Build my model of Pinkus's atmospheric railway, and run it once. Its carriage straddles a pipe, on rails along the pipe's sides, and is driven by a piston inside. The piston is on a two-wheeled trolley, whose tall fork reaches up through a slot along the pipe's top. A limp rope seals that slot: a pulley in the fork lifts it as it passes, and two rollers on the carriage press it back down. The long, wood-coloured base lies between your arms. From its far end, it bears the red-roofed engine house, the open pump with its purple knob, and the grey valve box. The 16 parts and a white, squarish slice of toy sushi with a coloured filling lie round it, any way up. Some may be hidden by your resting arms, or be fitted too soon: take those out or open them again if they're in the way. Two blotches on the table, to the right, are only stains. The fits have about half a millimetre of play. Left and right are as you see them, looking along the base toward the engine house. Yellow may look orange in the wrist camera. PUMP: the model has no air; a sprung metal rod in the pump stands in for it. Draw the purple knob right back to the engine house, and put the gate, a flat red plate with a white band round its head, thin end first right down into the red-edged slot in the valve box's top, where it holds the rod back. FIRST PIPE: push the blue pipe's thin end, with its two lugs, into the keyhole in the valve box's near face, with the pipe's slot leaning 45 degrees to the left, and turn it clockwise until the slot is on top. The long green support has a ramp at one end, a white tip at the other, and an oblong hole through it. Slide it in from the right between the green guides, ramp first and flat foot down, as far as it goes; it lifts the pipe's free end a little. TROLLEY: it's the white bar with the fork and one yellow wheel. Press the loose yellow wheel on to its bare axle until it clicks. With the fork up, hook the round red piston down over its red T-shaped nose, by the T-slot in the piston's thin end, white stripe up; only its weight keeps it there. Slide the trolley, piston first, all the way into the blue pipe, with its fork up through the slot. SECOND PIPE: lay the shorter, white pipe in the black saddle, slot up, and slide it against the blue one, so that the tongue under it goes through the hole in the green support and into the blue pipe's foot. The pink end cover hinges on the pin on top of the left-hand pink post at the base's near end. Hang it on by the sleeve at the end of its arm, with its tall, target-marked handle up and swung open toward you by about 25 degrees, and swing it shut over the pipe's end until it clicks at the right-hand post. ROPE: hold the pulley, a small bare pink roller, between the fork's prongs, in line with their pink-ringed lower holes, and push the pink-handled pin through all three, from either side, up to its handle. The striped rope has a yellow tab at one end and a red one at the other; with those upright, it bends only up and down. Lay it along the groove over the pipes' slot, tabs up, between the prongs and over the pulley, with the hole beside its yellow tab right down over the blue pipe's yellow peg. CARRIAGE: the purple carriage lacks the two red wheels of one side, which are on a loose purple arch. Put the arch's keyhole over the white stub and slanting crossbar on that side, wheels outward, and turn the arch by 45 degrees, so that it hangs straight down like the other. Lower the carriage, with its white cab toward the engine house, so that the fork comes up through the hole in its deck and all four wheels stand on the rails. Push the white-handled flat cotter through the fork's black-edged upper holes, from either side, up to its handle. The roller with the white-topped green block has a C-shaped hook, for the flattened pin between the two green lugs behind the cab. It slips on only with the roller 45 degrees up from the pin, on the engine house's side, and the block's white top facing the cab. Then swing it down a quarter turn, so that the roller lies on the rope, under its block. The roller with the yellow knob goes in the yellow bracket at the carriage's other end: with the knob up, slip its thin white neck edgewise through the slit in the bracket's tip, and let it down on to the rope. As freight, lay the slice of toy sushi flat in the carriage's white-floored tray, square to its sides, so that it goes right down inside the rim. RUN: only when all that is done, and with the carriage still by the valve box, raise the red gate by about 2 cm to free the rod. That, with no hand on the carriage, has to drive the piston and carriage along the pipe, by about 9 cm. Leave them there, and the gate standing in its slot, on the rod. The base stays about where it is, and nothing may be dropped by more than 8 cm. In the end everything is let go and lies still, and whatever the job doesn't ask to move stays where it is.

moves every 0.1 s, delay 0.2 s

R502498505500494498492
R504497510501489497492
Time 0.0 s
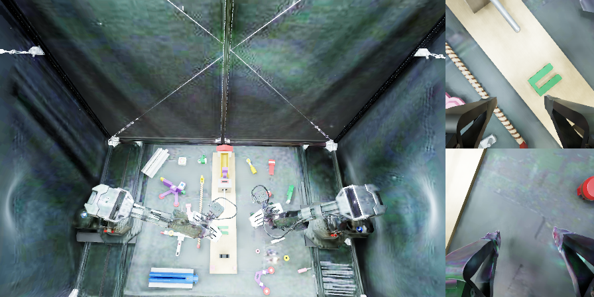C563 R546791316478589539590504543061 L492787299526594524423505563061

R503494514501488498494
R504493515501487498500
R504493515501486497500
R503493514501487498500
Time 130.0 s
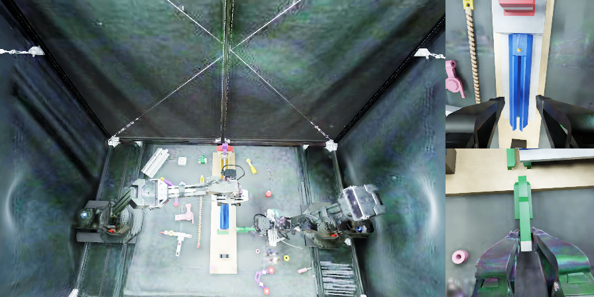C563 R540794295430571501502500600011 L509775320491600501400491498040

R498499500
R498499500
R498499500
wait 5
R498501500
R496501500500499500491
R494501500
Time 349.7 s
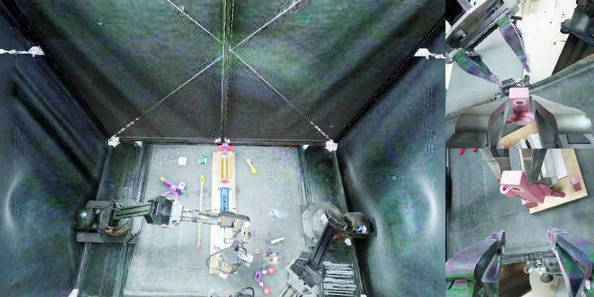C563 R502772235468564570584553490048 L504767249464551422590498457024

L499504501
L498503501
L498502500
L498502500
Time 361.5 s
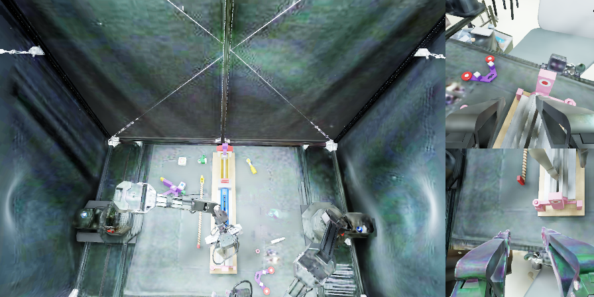C563 R502751235461569561591541511034 L513776265531557424593498537039

R507485500499493496500 L505508502502492503500
R508487500500493496500 L505508502502492503500
R506490500500494497500 L504507502502494503500
R509493501500493497500 L503508502502494504500
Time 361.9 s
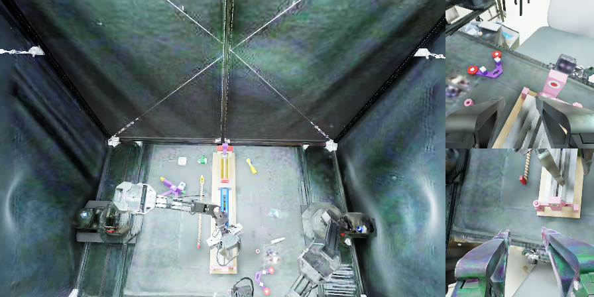C563 R504745236460572557591537517034 L516777266536560428589500545039

R512495502500493496500 L505507503502493504500
R514495502499492496500 L506507503502492503500
R515495502499492496500 L507507504503492503500
R515496501500492496500 L508507504503492503500
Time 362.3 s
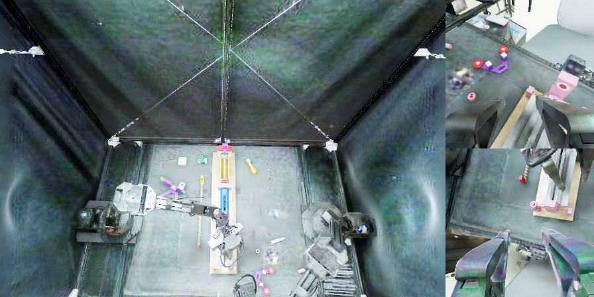C563 R508742237458573554591534525034 L518779267540562432585503552039

R513498501500494496500 L506506502502494503500
R513501501500494496500 L507506503502494502500
R515502502500494496500 L507507502502494502500
R516503502500494496500 L507507503502494502500
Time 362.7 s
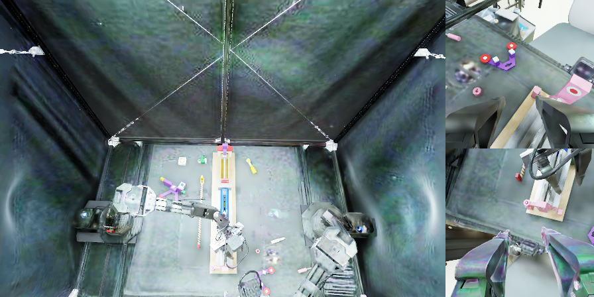C563 R513739237457576549590530532034 L520780267543565437580504560039

R517504501500494497500 L507508502502494503500
R516504502500494496500 L507509503502494503500
R517504502500494496500 L507510503502494503500
R516505502501494496500 L507511502503494503500
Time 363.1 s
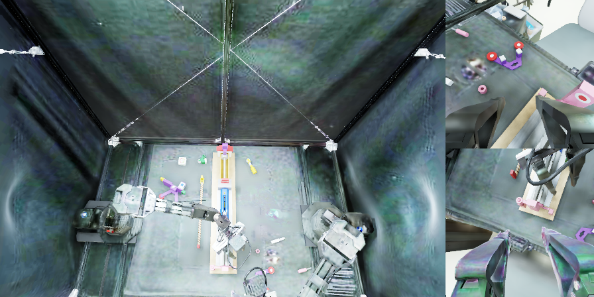C563 R518739239457577546589527537034 L522780268547567442575504565039

R511505501501496497500 L504511501502496502500
R511506500501496497500 L505510502502496502500
R513506501500495497500 L505511502502495503500
R515505502500494497500 L507511503502494503500
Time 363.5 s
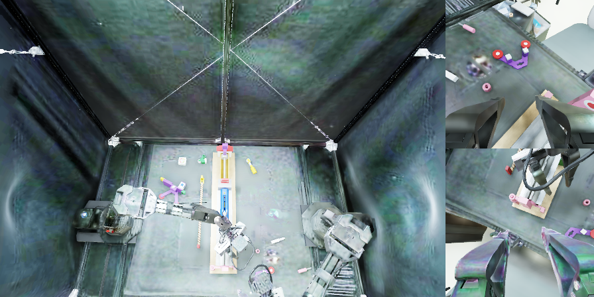C563 R523738240456579543587525543034 L524781269549568446571504570039

R516506502500494496500 L507511503502495503500
R516506502501494496500 L507510503502495503500
R516507502501494496500 L507511503503494503500
R516507502501494496500 L507511503503494503500
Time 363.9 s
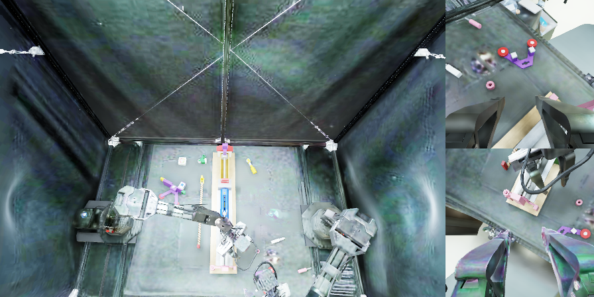C563 R529738241456580540585523548034 L526782269551570450566506575039

R512507500501496497500 L505510502502496502500
R512507501501496497500 L506509503502496502500
R514507501501495496500 L506509503502495502500
R516507502501494496500 L507510503503494502500
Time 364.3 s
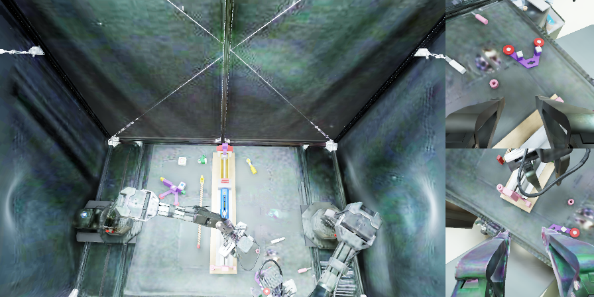C563 R534738242456582537582520553034 L528783270552572454561506579039

R516507502501494496500 L508510503503494502500
R516507501501494496500 L507510503503495502500
R516508501501495495500 L507511503503495502500
R516508501501495496500 L507510504502494503500
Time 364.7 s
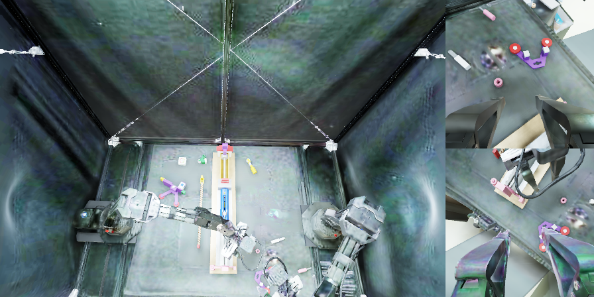C563 R539738243456583534579518558034 L530784270553574459555506583039

R512508500501496497500 L506510502502496502500
R512508500501495496500 L506509502502496502500
R513508501501495496500 L506510503503495502500
R515508502501494496500 L507509503503494502500
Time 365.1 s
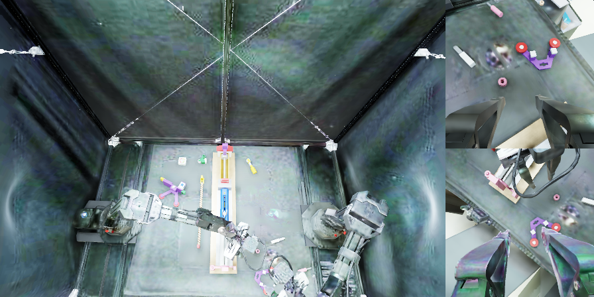C563 R545738244457585531576516563034 L532786271554576464550506586039

R516508501501494496500 L508509503503495502500
R516508500502494495500 L508509503503495502500
R516509501502495495500 L508509503502495502500
R516509501502495495500 L507510504503494502500
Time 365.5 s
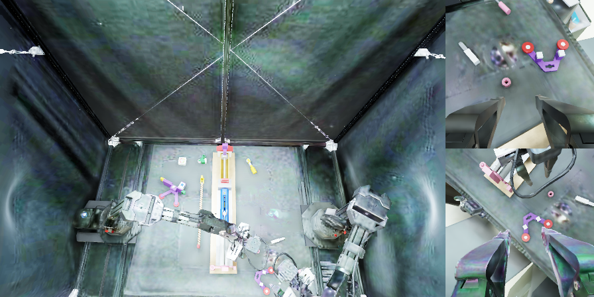C563 R550738245458586528572514568034 L534787272554578469544506590039

R513508501502496496500 L505509503503496502500
R513508501502496497500 L506509502503497502500
R514509501502495496500 L506509502502496502500
R516509501502494495500 L507508503502495502500
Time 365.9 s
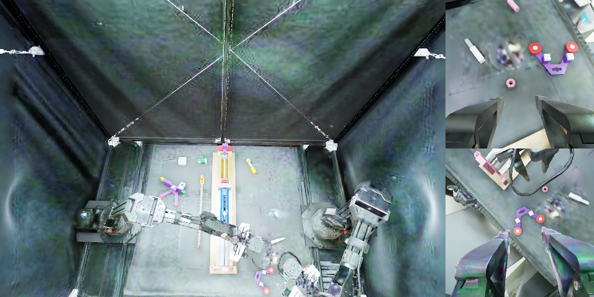C563 R555738246459588525569512572034 L536788272555580474537505593039

R516509501502494495500 L507509503503495502500
R516509501502495496500 L507509503503495502500
R516509501502495496500 L508508503503495502500
R517509501502494495500 L508508503503494502500
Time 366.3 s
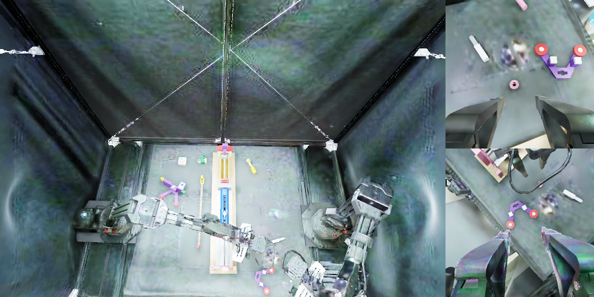C563 R561738247460589522564510576034 L538789273554581478531505595039

R512509501503496496500 L506508503503496501500
R513509500502496496500 L504507502
R514509501503496496500 L502506502
R516509501503494495500 L502504502
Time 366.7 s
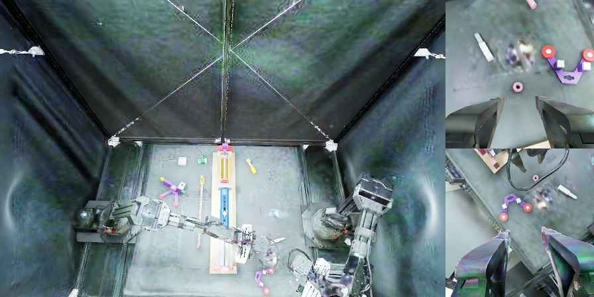C563 R566738248462590519560509580034 L539790273554583483525504597039

R517509501503494495500 L502505501
R516509501502495495500 L502504501
R517509501502495495500 L501504501
R517510501503494495500 L501502500
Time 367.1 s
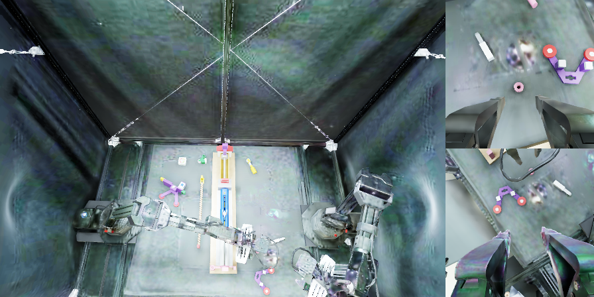C563 R571738250464592516555507583034 L540791274554583484525503597039

R512509500503496496500
R512511500503495496500
R513512500503495496500
R515513500503494495500
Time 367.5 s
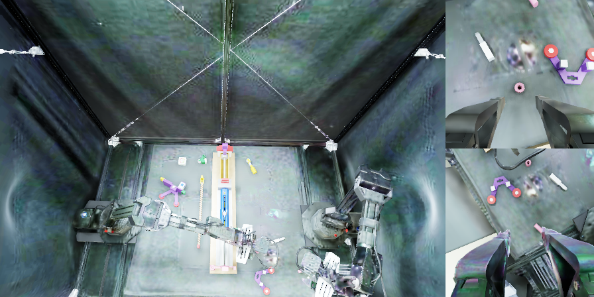C563 R577738251466593513550506586034 L540791274554583484525502597039

R516513500503493495500
R516513501503493495500
R516513500503493495500
R514517499503493495500
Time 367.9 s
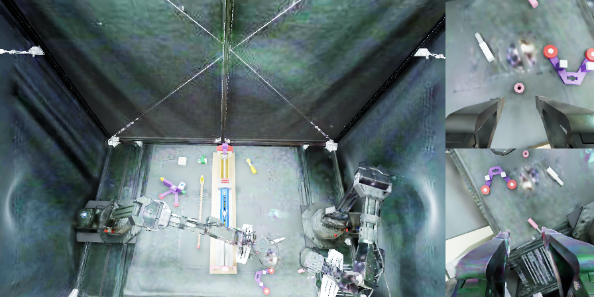C563 R582739252468594511543504590034 L540791274554583484525502597039

R512520499503493495500
R511522499503493494500
R510522499503492494500
R510522498503492494500
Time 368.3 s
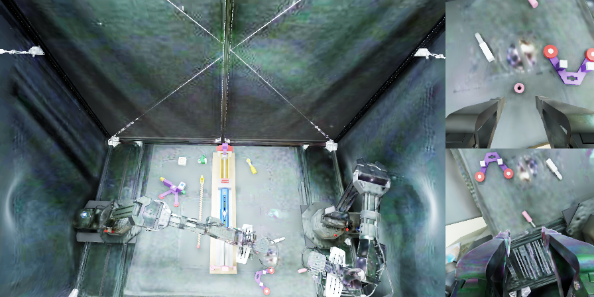C563 R587742253472596508535503593034 L540791274554583484525502597039

R507518498503495496500
R505520498503496496500
R503522498503495496500
R502525497503494495500
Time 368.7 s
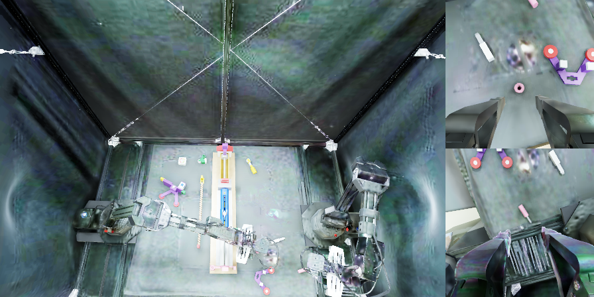C563 R589747253475597505528502596034 L540791274554583484525502597039

R501525498503495495500
R501525498503495495500
R501525499503495495500
R501524499503496496500
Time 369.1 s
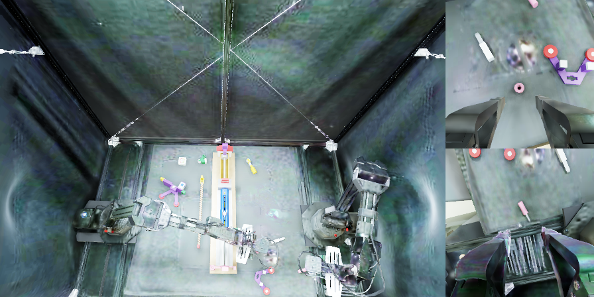C563 R591752253478598503519502598034 L540791274554583484525502597039

R500524499503497496500
R500525499504496496500
R500526499504496495500
R500527499504496495500
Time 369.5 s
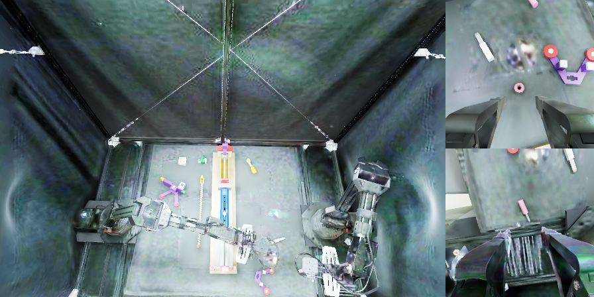C563 R591757253481598501513502599034 L540791274554583484525502597039

R500527499503496495500
R500527499503496495500
R500527500503496495500
R500522501504497495500
